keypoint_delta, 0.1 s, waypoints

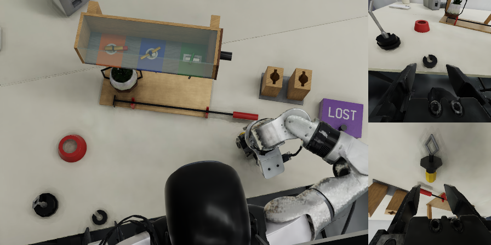R 149 1022 251, -11 97 21, -89 0 -45, 46. L -183 1062 48, -22 43 88, 97 -1 25, 57. Camera 1085, 0 96 27, 100 0 0

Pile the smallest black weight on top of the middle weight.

R500499500496501497504501501 L495508514507500501498500499
